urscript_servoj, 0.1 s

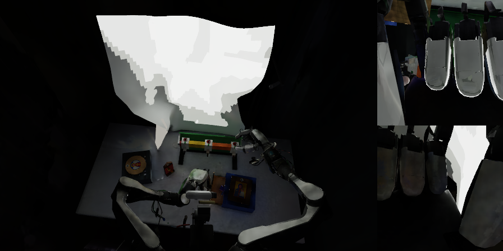R joints -42 -46 74 3 39 5, 505 -231 237, 13 99 0, -99 13 -5, 43, tips 43 106 70, 46 38 77, 26 76 7, 41 75 -8, 54 72 -21. L joints 41 -87 53 122 53 -79, 341 -77 35, -18 -85 -49, 98 -22 1, 16, tips 47 -91 65, 45 -48 68, 25 -71 7, 30 -78 -18, 50 -69 -22. Camera -93 22 1288, 56 0 -83, -2 -100 -2
servoj([-0.7361, -0.7984, 1.2849, 0.0517, 0.6778, 0.0867]) # right
rq_move(140) # right
set_thumb([0.043, 0.106, 0.070]) # right
set_index([0.046, 0.038, 0.077]) # right
set_middle([0.026, 0.076, 0.007]) # right
set_ring([0.041, 0.075, -0.008]) # right
set_little([0.054, 0.072, -0.021]) # right
servoj([0.7146, -1.5099, 0.9258, 2.1267, 0.9335, -1.3759]) # left
rq_move(212) # left
set_thumb([0.047, -0.091, 0.065]) # left
set_index([0.045, -0.048, 0.068]) # left
set_middle([0.025, -0.071, 0.007]) # left
set_ring([0.030, -0.078, -0.018]) # left
set_little([0.050, -0.069, -0.022]) # left

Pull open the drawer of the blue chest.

rq_move(123) # right
servoj([0.7349, -1.4470, 0.9112, 2.1521, 0.9048, -1.4132]) # left
rq_move(255) # left
set_index([0.045, -0.049, 0.068]) # left
